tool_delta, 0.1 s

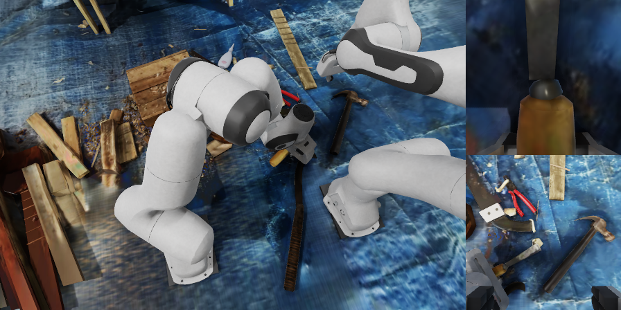R 354 653 566, 1 100 1, 97 -2 26, 78. L 216 952 435, 0 100 0, 72 0 -70, 37. Camera 970, 0 92 40, 100 0 0

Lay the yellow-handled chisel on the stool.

R500500500500500500501 L497501499500500500490
